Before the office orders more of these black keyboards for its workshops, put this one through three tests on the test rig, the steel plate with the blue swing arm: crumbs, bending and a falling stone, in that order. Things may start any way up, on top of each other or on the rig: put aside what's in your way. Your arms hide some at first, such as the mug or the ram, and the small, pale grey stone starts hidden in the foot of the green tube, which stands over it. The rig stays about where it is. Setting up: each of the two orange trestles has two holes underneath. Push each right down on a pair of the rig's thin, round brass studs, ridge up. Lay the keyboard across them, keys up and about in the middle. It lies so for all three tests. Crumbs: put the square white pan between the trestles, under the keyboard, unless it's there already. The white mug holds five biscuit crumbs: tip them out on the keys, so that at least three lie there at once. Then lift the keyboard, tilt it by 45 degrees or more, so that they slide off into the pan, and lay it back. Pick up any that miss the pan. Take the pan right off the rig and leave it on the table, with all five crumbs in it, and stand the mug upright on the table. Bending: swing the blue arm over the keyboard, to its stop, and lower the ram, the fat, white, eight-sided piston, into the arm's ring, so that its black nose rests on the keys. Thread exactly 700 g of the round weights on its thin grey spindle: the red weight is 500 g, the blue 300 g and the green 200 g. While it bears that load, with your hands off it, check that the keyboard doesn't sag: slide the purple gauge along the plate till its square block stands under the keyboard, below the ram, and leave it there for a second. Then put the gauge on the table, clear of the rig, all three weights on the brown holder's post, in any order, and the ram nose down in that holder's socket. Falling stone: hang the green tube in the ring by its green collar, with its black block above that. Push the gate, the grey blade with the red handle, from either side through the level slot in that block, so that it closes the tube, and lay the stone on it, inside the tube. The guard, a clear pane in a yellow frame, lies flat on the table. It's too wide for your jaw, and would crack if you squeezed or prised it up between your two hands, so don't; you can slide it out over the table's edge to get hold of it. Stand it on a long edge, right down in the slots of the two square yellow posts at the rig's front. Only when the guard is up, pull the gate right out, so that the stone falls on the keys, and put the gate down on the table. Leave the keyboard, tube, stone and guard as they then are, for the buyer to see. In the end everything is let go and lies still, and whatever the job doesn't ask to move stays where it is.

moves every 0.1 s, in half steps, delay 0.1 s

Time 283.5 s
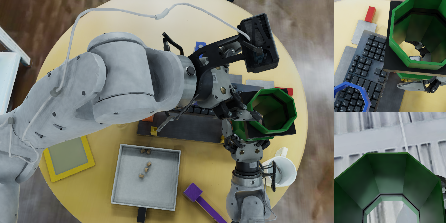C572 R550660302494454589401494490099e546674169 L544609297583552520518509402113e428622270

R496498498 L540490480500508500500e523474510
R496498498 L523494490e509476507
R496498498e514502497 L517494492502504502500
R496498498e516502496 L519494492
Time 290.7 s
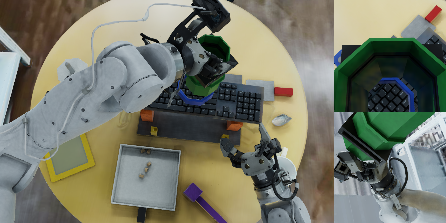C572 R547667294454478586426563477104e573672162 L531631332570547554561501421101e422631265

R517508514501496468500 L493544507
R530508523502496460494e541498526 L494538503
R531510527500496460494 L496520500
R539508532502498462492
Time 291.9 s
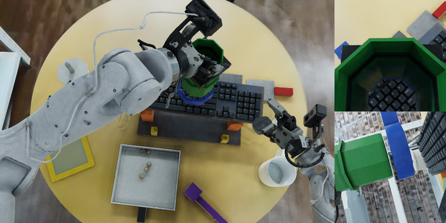C572 R569678313446521582498597475089e600665182 L529637333568548555563501422101e420633264

R544520540502496462500
R546522540502496462500
R546524540500496460500
R546526540500496460500
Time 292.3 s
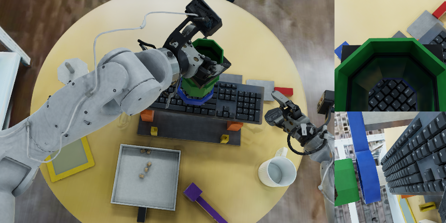C572 R578683320452535580526593475089e606660191 L529637333568548555563501422101e420633264

R546524538500494462500
R544526536500496462500
R544524538500496462500e504486540
R537524535500494462500
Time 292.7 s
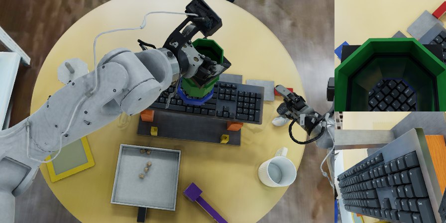C572 R586689326459546579549584476089e609656198 L529637333568548555563501422101e420633264

R535522535501496464500
R533522533502496462500
R533522531502494462500
R529522529500494462500
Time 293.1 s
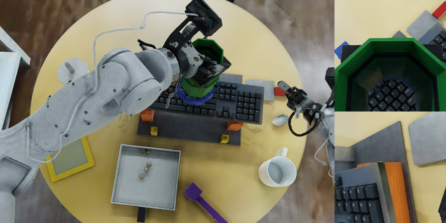C572 R595695333473556578573565479089e609653206 L529637333568548555563501422101e420633264

R529522529500496462500
R525520530501494464500
R523522528501494464500
R523520526502494462500
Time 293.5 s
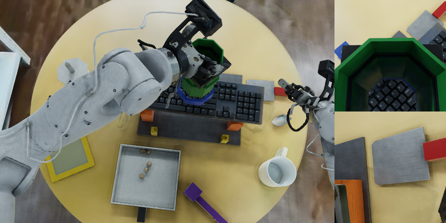C572 R600699338485561577587545481089e608651211 L529637333568548555563501422101e420633264

R520520524502494462500
R520520524501494466500
R516516521499496472500
R514512517500496476500
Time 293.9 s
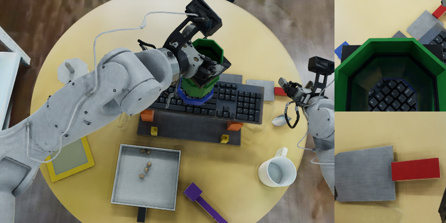C572 R605704343499563578597519485089e607650216 L529637333568548555563501422101e420633264

R505506510501498488500
R505506508501498490500
R507508509501498488500
R507508509501498486500
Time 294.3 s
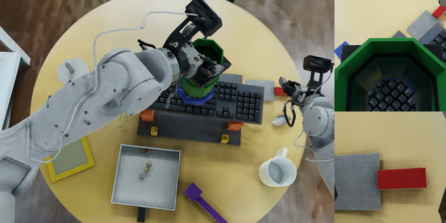C572 R607705345504563578598511486089e606649218 L529637333568548555563501422101e420633264

R507506509501498486500
R507508509501498486500
R507506509499498490500
R503504506
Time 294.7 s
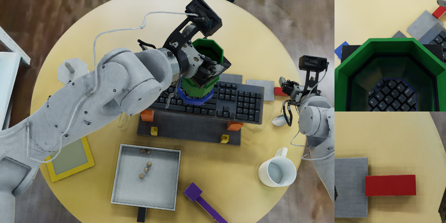C572 R609707346509562578599501488089e604649220 L529637333568548555563501422101e420633264

hold
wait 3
L498504500
L496510500
L496516498
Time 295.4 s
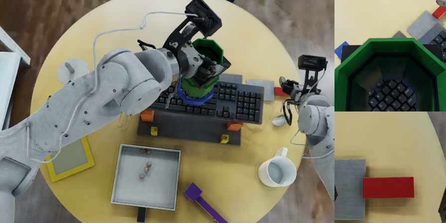C572 R609707347509562578599501488089e604649221 L529638333568547555563501422100e420634264

L498516498
L500514500
L500512500
L500514500
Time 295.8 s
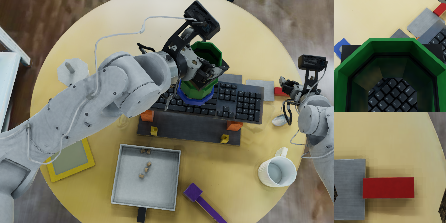C572 R609707347509562578599501488089e604649221 L529640333568547555563501422100e419635263

L500514500
L500514500
L500516500
L500514500
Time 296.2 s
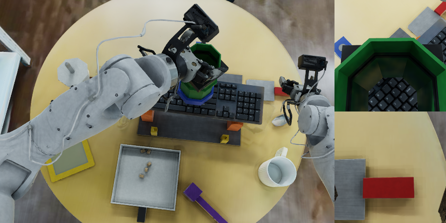C572 R609707347509562578599501488089e604649221 L529643333568547556563501422100e419636262

L500516500
L500516500
L500514500500500502490
L500514500
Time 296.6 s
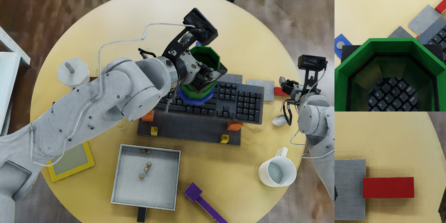C572 R609707347509562578599501488089e604649221 L529645333568548556563501422100e419637262

L500516500
L500514500
L498514500
L498514500
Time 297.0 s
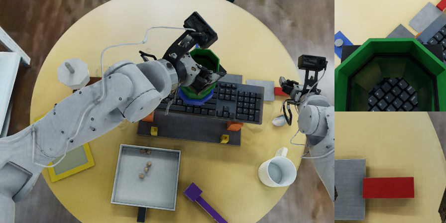C572 R609707347509562578599501488089e604649221 L529647333568548556562502422100e419637261

L498514500
L500514500
L500516500
L500514500
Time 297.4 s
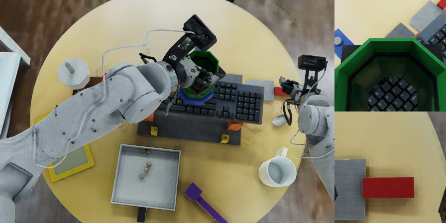C572 R609707347509562578599501488089e604649221 L529650333568548556563502422100e419638261

L500514500
L500516500
L500516500
L500514500
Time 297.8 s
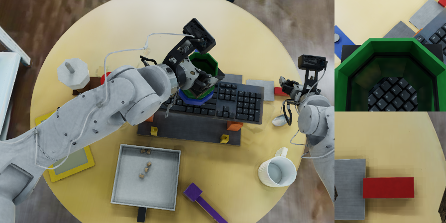C572 R609707347509562578599501488089e604649221 L529653333568548556563502422100e419639260

L500514500
L500514500
L500514500
L500516500
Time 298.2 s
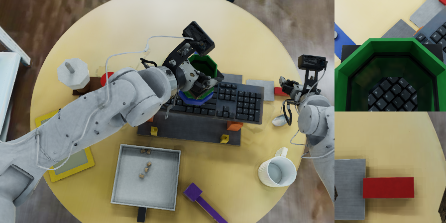C572 R609707347509562578599501488089e604649221 L529655333568548556563502422100e419640259

L500514500
L500514500
L500516502
L500514500
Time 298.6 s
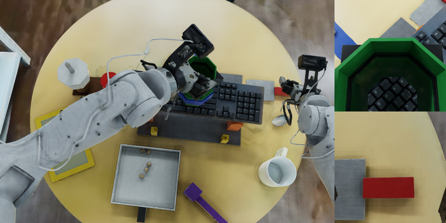C572 R609707347509562578599501488089e604649221 L529658333568548556562502422100e418641259

L500508500
L500506500
L500506500
L500506500
L500506500
L500500500
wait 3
R501526506
R501548510
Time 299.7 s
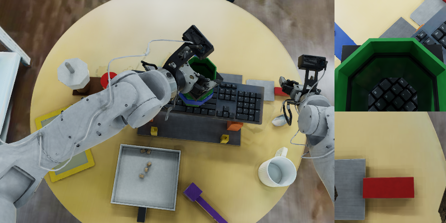C572 R609707347509562578599501488089e603649221 L529658333568547556562502422100e419641259

R499548506
R501538506500500498500
R501532510
R503532506
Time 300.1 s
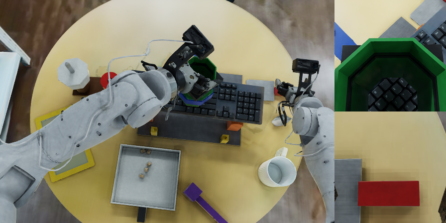C572 R609717349509562578599500489089e598650225 L529658333568548556562502422100e419641259

R502522504
R502516504
R500514504
R500514504
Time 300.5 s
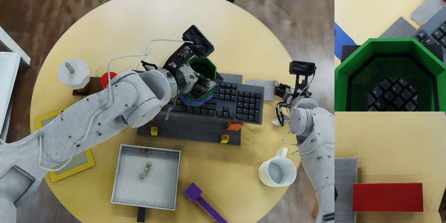C572 R609721350509562578599500489089e595650228 L529658333568548556563502422100e419641259

R502514504
R500514504
R500512504
R500506502500500500460
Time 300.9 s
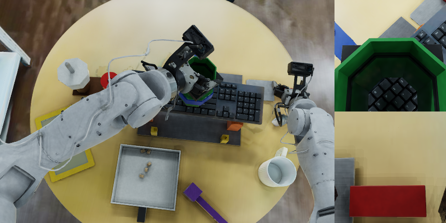C572 R609724351509562578599500489089e592650230 L529658333568548556563502422100e419641259

R502502500500500500460
R502500500500500500460
R502500500500500500460
R500498500502500500460
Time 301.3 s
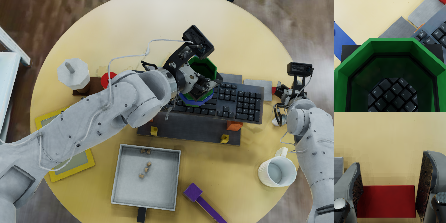C572 R609724351509562578599500489038e592650231 L529658333568548556563502422100e419641259

R500498500502500500469
R488500503500498502486
R476500506
R475500506
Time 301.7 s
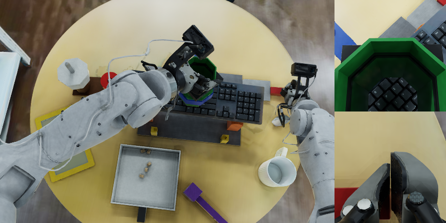C572 R613724350512561578599498486000e592650231 L529658333568548556563502422100e419641259

R474500504
R474500504500496504500
R474500504500496504500
R474500504500496504500
R474500504500496504500
R475500506502496504500
R475500506502496504500
R474502504500496504500
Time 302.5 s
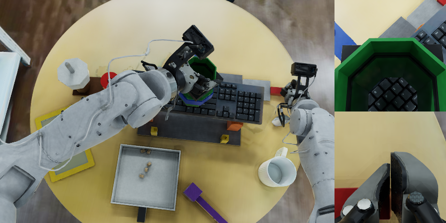C572 R613724350512561578599498486000e592650231 L529658333568548556563502422100e419641259

R474502504500496504500
R474502504500494504500
R474500504500494504500
R474500504
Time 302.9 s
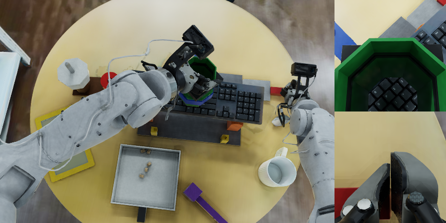C572 R613724350512562578599498486000e592650231 L529658333568548556563502422100e419641259

R474500504
R474500504
R474500504500496504540 L500500500502500500520
R474500504500496504540 L500500500502500500520
R482500504500498502540 L500500500500500500517
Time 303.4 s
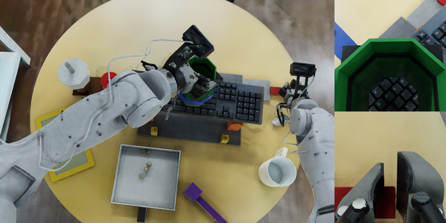C572 R610724350510562578599499488020e592650231 L529658333568548556563502422109e419641259

R500502500500500500540
R506502499500502500540
R506500499500502500529
R504498500500500500513
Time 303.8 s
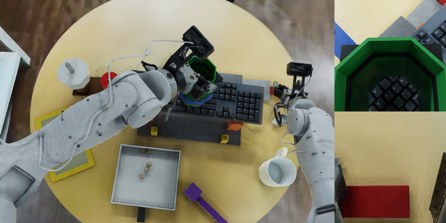C572 R609724351509562578599500489081e591650231 L529658333568548556562502422119e419641259

hold
hold
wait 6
R499470494 L496468496
R497438486 L491436491
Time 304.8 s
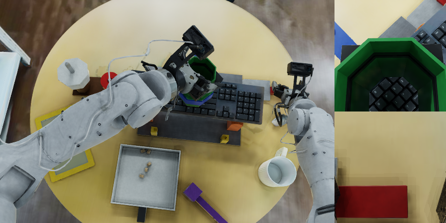C572 R609723350509562578599500489085e593650230 L529658333568548555563502422119e418640259

R480412484 L489414491
R462408482502496500500 L489416491
R469444491 L494448497
R488480497 L498480500
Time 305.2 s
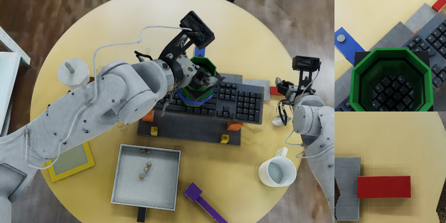C572 R605706347508561579599500490085e603649222 L527642331568547556563502422119e417636261

R500504496
R500502498 L500504498
L500504498
hold
R499528506
R499550512
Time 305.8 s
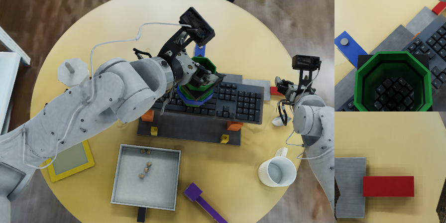C572 R605707347508561579599500490085e603649221 L527642331568547556563502422119e417636261

R499550508
R501538508
R503532510
R501532506
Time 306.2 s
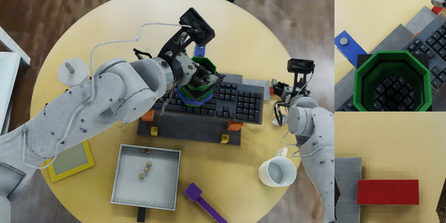C572 R605717349508562578599500490085e598651225 L527642331568548556563502422119e417636261

R500524504
R498518504
R499514506
R499514506
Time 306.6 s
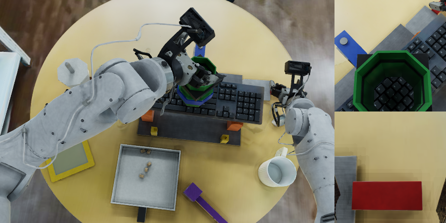C572 R605721350508562578599500490085e595651228 L527642331568548556563502422119e417636261

R500514504
R500514504
R498514504
R498508502500500500460
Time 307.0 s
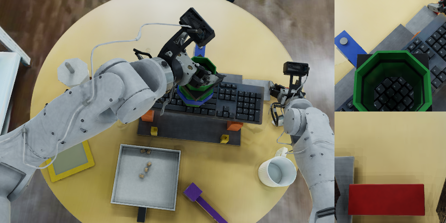C572 R605724351508562578599500490085e592651230 L527642331568548556563502422119e417636261

R498502500500500500460
R500500500500500500460
R492500503502498500460
R482500504502496502460
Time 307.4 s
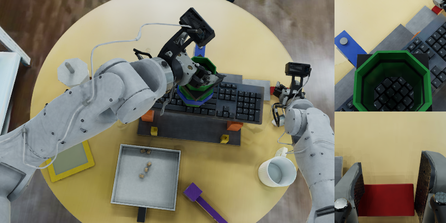C572 R609724350511561578599498487030e592650230 L527642331568548556563502422119e417636261

R472500505500494504470
R461502508501492506487
R455502508501492506500
R459502508500494504500
